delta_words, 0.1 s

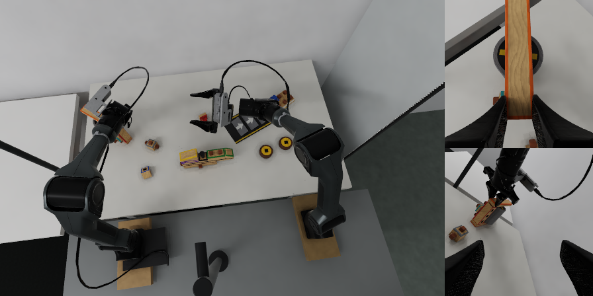R -104 703 419, -98 7 17, 8 -69 72, 88. L -397 773 395, -44 85 28, 51 -1 86, 31. Camera 908, -2 93 37, 100 2 0

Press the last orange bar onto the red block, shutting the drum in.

R right 0 open 1 L down 17 near 7 tipnear 3 ccw 1 tipright 1 close 31
